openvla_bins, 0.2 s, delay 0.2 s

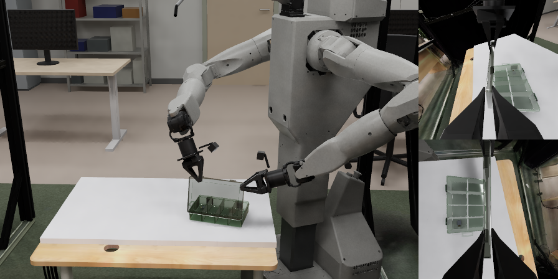R -35 137 1713, 35 94 2, -28 12 -95, 12. L 117 162 1672, -94 27 21, 18 -12 98, 13. Camera 881, 0 -94 -34

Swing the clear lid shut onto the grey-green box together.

132 128 140 100 123 137 21 132 129 141 99 130 136 23
